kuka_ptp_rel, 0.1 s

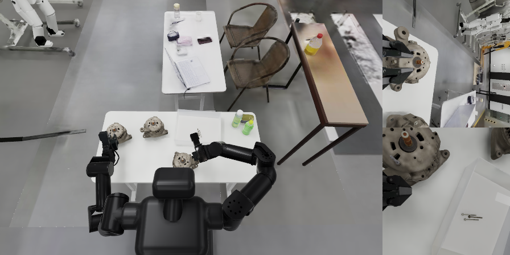R joints -79 -47 101 -112 -129 32 -57, 403 -120 145, 28 9 -96, 34 -94 1, 0. L joints 4 23 17 -117 34 53 13, 516 424 204, 86 17 -47, 19 -98 -1, 19. Camera -107 -46 1430, 49 -3 -87, -1 -100 3

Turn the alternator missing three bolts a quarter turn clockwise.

R: PTP_REL {A1 0.55, A2 -0.02, A3 0.11, A4 -1.68, A5 -1.83, A6 -1.27, A7 -2.47}
L: GRIP(19.3)
